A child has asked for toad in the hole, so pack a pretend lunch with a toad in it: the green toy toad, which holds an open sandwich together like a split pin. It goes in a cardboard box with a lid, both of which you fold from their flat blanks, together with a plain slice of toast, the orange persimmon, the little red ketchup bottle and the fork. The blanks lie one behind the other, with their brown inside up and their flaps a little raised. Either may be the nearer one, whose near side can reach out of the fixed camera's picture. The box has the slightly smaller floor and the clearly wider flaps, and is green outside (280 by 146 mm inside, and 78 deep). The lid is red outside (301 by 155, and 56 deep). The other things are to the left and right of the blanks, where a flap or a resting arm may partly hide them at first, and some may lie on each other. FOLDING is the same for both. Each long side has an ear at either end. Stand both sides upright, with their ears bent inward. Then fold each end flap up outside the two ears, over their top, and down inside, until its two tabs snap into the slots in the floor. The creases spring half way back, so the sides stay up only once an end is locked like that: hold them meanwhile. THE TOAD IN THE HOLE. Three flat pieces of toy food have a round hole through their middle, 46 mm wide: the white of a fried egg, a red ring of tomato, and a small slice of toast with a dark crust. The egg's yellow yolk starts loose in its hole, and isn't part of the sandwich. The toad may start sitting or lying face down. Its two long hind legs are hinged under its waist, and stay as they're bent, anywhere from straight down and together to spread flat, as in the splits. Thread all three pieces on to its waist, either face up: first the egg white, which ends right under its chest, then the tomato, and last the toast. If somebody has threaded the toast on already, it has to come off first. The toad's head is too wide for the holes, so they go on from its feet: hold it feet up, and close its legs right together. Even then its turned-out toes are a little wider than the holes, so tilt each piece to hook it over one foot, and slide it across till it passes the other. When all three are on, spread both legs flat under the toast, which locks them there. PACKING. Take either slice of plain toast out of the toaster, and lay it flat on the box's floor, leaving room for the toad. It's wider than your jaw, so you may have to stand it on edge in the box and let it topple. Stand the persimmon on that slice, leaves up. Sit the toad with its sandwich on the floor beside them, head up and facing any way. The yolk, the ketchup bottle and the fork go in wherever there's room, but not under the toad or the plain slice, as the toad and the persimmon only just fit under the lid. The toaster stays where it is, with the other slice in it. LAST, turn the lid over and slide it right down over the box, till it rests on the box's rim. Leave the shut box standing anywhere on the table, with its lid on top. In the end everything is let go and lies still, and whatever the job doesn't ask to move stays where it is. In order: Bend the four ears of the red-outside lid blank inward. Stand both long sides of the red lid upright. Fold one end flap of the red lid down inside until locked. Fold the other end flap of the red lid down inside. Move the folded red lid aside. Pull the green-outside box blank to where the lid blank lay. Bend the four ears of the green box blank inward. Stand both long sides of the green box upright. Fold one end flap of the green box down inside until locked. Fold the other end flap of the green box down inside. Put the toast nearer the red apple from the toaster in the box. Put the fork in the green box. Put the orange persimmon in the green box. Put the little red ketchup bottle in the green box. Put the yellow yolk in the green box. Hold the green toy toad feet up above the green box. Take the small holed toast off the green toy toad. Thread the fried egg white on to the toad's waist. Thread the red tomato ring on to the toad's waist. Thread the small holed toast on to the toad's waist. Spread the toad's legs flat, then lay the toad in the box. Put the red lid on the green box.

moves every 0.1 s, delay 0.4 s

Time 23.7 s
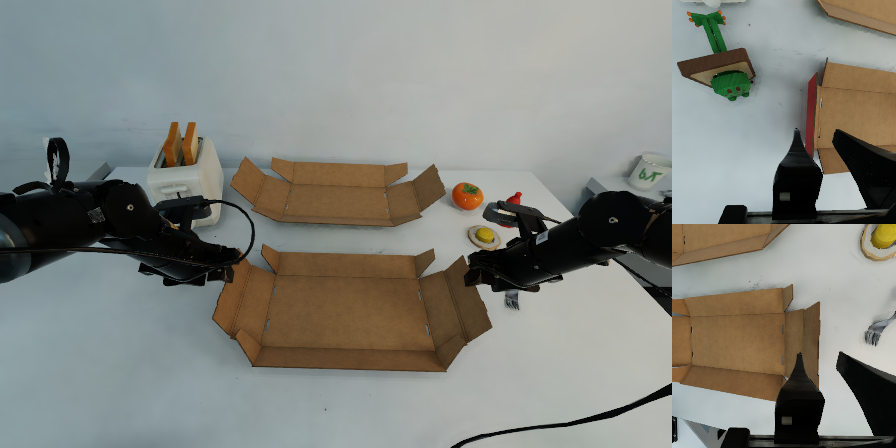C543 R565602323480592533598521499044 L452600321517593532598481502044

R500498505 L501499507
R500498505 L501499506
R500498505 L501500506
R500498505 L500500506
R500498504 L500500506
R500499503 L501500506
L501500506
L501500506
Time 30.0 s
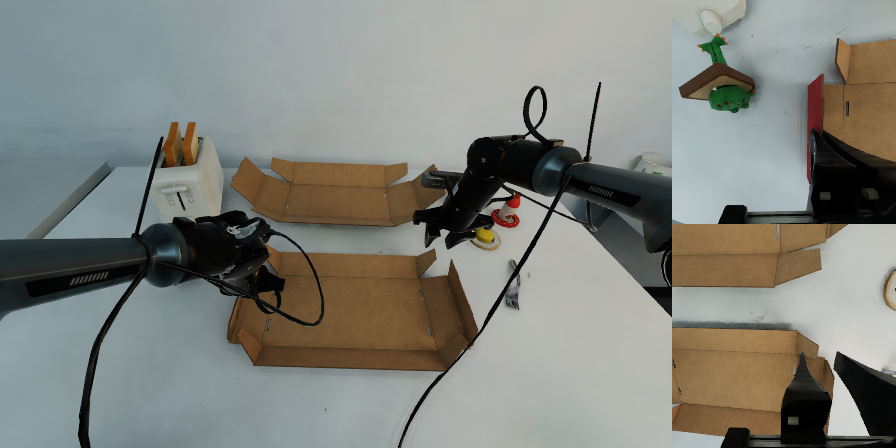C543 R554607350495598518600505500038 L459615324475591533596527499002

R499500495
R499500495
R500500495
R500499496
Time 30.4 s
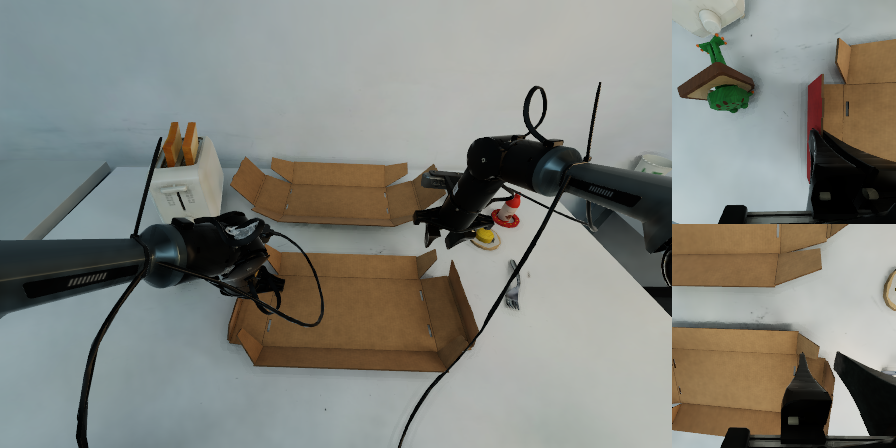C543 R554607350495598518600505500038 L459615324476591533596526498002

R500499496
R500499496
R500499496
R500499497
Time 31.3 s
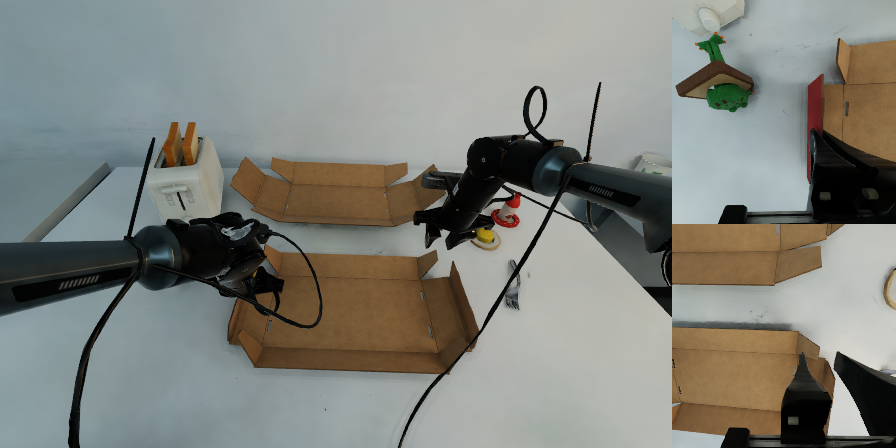C543 R554607349495598517600505500038 L459615324477591534597525498002

R500499498
R500499498
hold
R501508498
R503517498
R502525500
R500527504
R499523506
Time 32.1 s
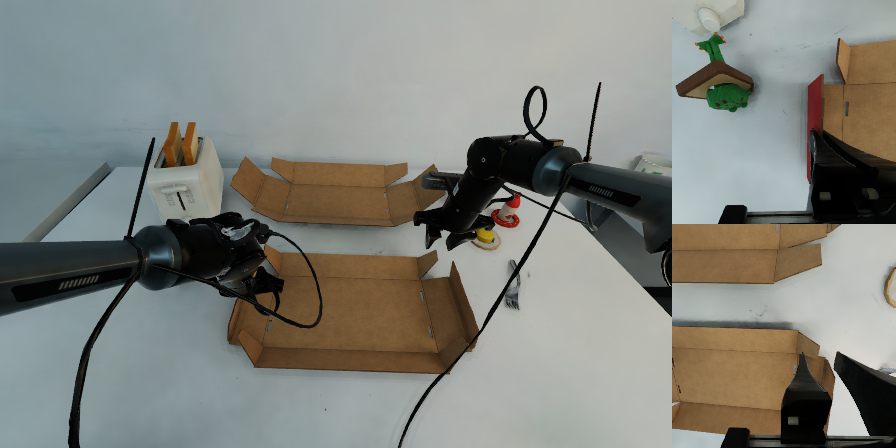C543 R554607349495599516600505500038 L459615324477591534597525498002

R499518505
R494510503501501498492
R489505502501502496492
R485503502501502495485
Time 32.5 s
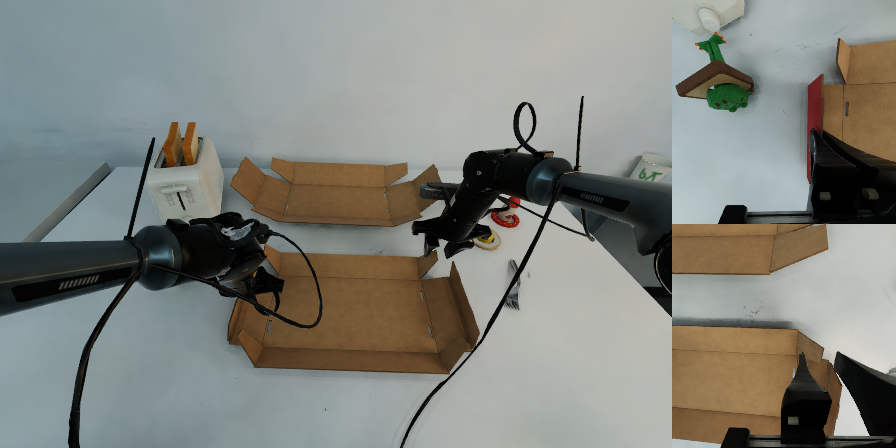C543 R555614348496599515600504500038 L459615324477591534597525498002

R485502503501503494485
R491502502500502496485
R496502500499502498488
R500502500499501499491
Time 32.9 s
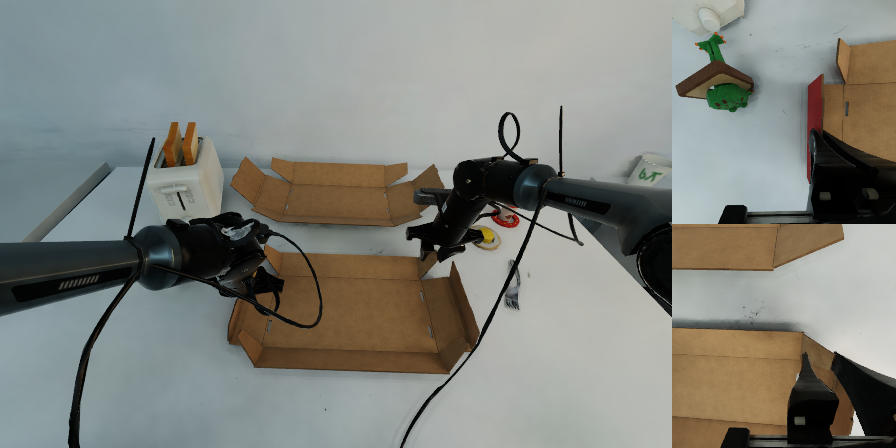C543 R551616349498599516600502500026 L459615324477591534597525499002

R501502500500501499494
R501502501
R502502501
R502502501
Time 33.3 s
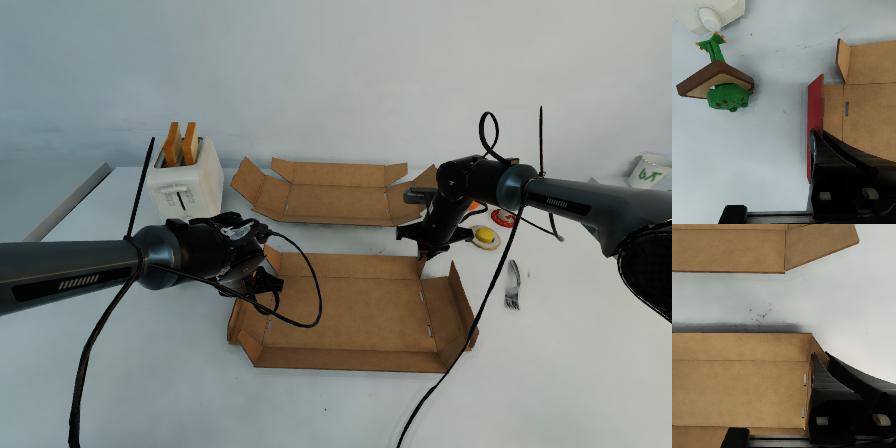C543 R549616349501599516600499498003 L459615324477591534597525499002

R502502500
R500500495511501498499
R499497489521501497499
R498496485530502496499
R498497483533501496499
R499498489523500498529
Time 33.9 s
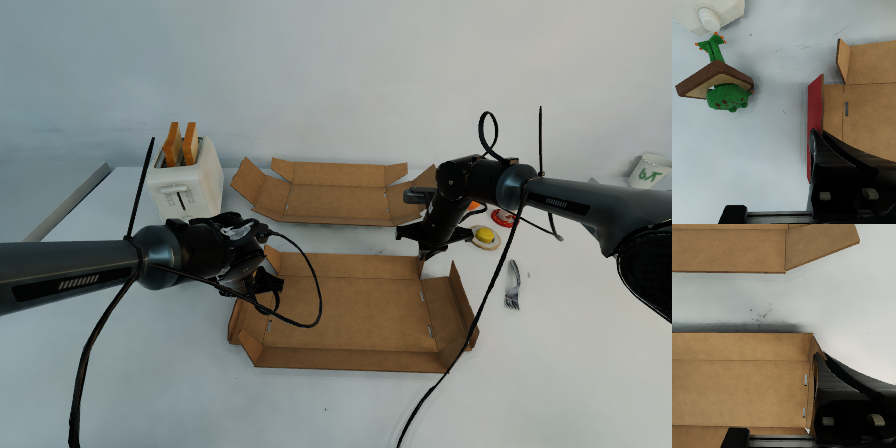C543 R549616349502598518600498498003 L459615324477591534597525499002

R500500495511499500529
R499499500504499501519
R498497501
R499497501
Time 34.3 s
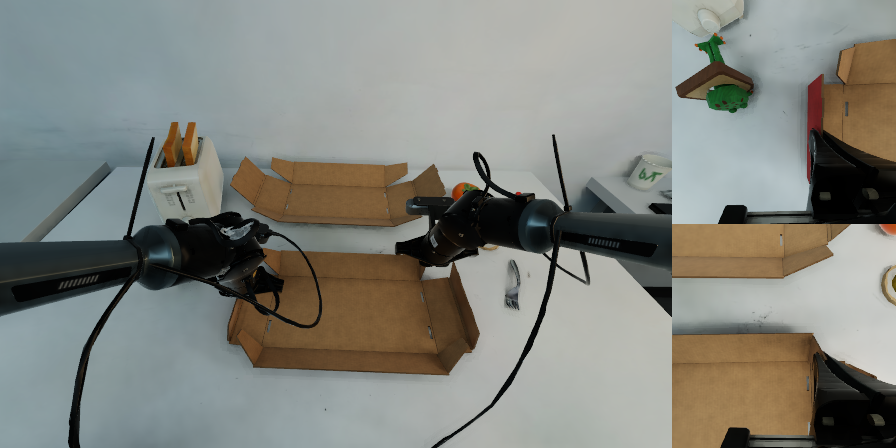C543 R548615343508587549600494495020 L459615324477591534597525498002

R499498501
R499498501
R500479498
R501461495
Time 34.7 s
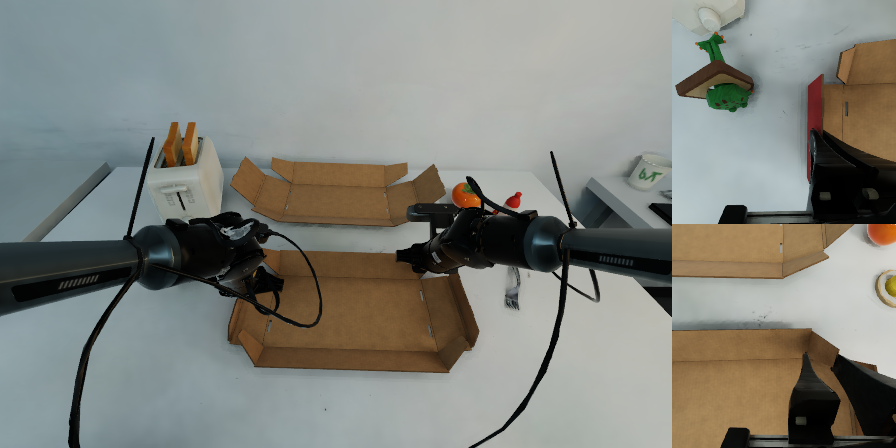C543 R549615343508586550600494495030 L459615324477591534597524499002

R495465498500486497505
R489480501499474493505
R482495505499464490508
R481499507500460490506
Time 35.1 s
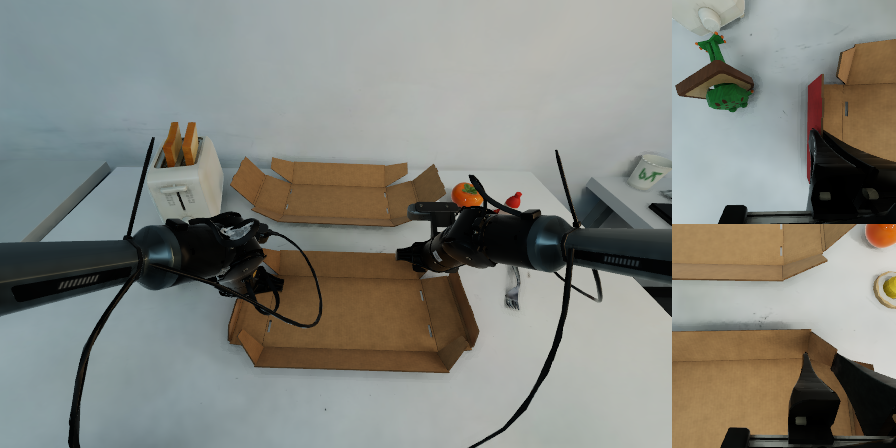C543 R548610343506586551600495495030 L459615324477591534597524499002

R480499510500459490509
R479501511500459490506
R480505511500460491509
R481510510500462491507
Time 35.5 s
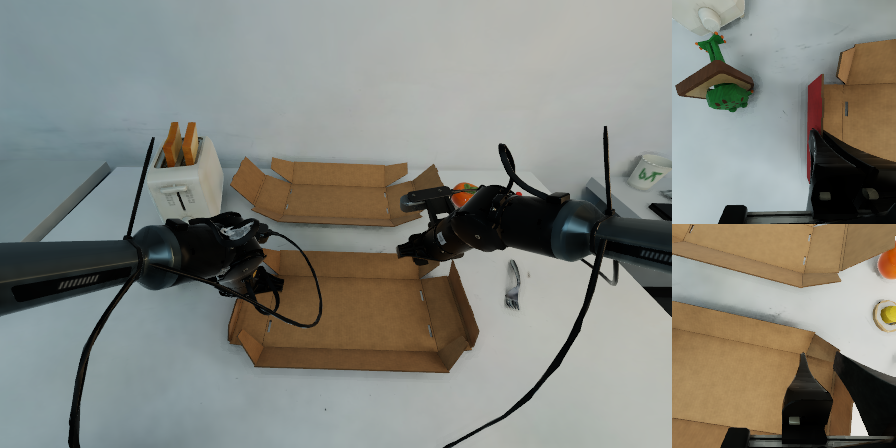C543 R544606342498587549595486528039 L459615324477591534597524499002

R483514509500463491510
R483515508500463491507
R484515507499463491510
R484515507499464490508
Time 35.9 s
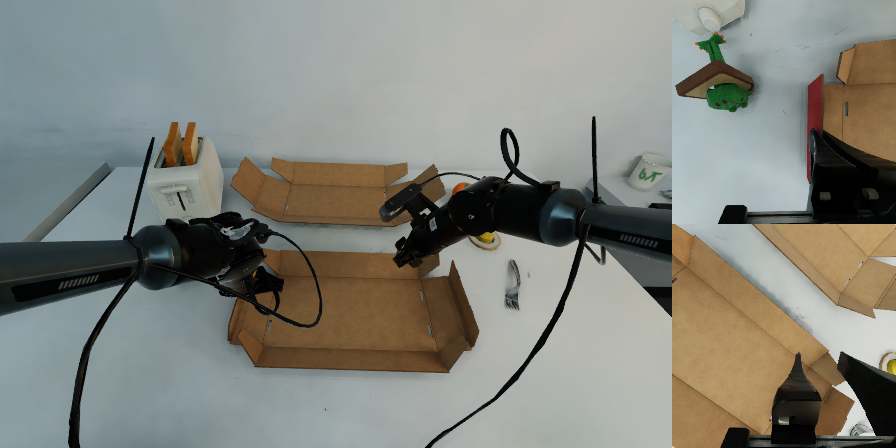C543 R536607344485588544570478567050 L459615324477591534597524499002

R484515507499464490510
R484516506498464490507
R490511503498475494500
R496506501499487497500
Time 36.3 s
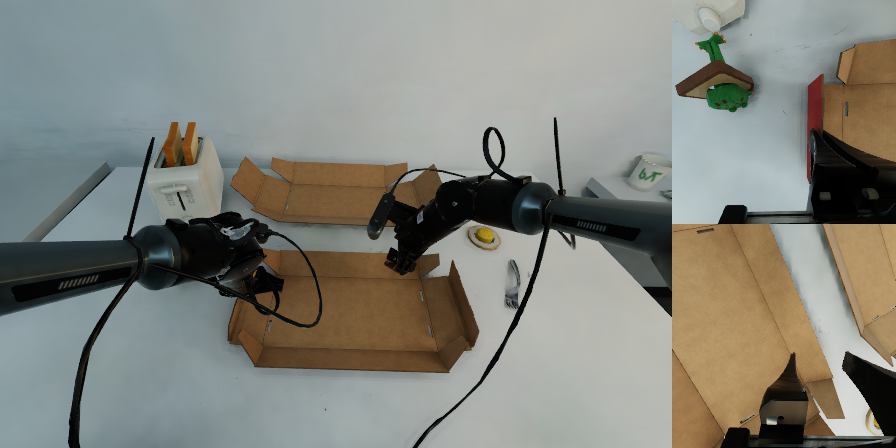C543 R530612346478591536533473590063 L459615324477591534597524499002

R500502500499497500500
hold
hold
hold
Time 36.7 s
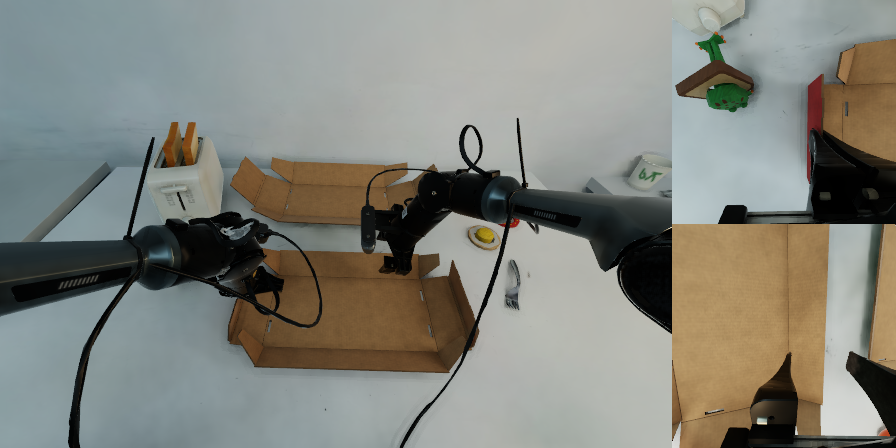C543 R526616347476593527501472596069 L459615324477591534597524499002

R501501501
hold
hold
hold
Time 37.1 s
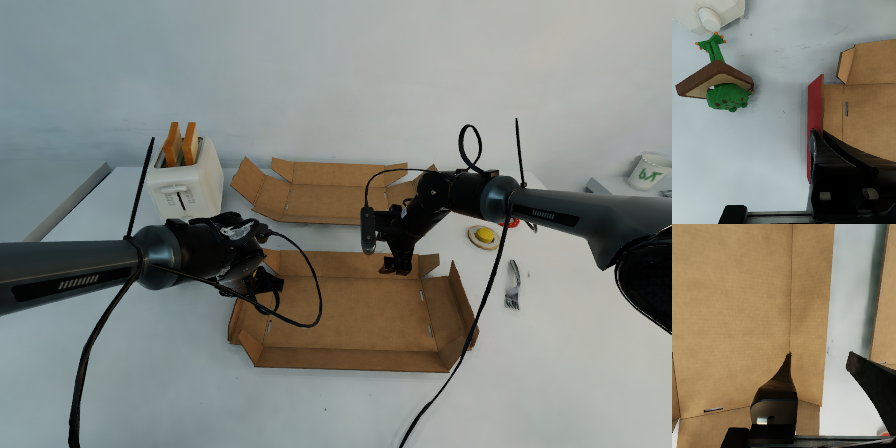C543 R526616347475593527501473596069 L459615324477591534597524499002

hold
R501513502495500500500
R501526504490500500500
R500533501488499500500
R500532496489499500500
R500521490491499500493
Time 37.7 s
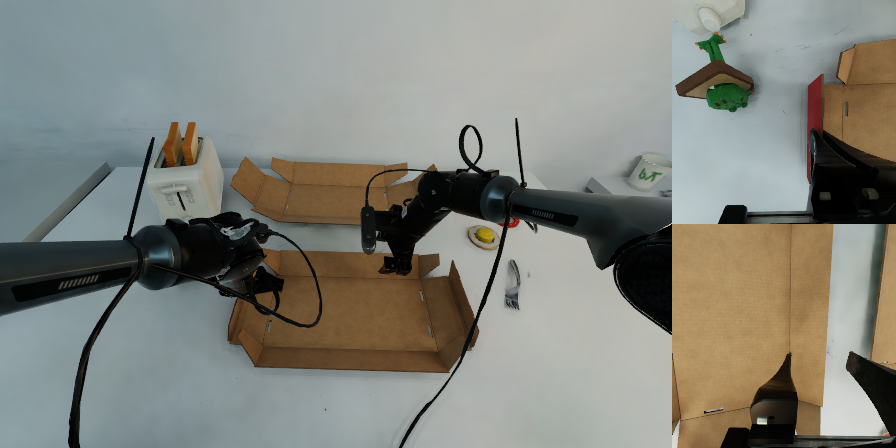C543 R526618348475594524502475597069 L459615324477591534597524499002

R499512487493500501493
R499501488495500500487
R500495488495500500491
R501487486495499500485
